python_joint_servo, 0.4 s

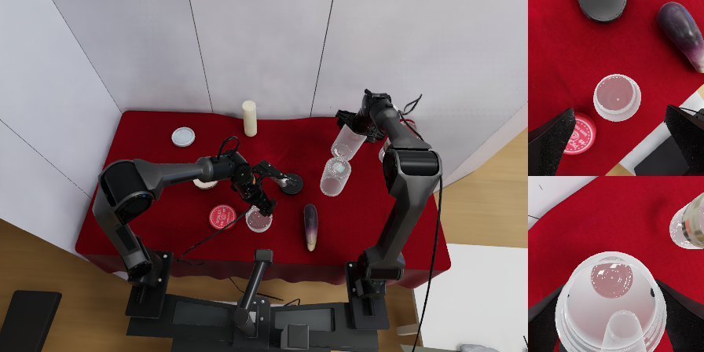R joints 0 112 -85 -5 48 33, 458 -305 157, 32 -2 -95, -45 -88 -14, 84. L joints -53 103 -63 -6 45 -8, 199 8 130, 4 -22 -97, -67 -73 14, 100. Camera -195 -33 976, 50 3 -87, 5 -100 0
right.servo_j([0.001, 1.957, -1.480, -0.096, 0.838, 0.579])
right.gripper.move(0.084)
left.servo_j([-0.918, 1.795, -1.098, -0.110, 0.782, -0.137])
left.gripper.move(0.100)

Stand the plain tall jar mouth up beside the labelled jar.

right.servo_j([0.013, 2.001, -1.467, -0.323, 0.786, 0.682])
right.gripper.move(0.072)
left.servo_j([-1.028, 1.905, -1.028, 0.072, 0.660, -0.232])
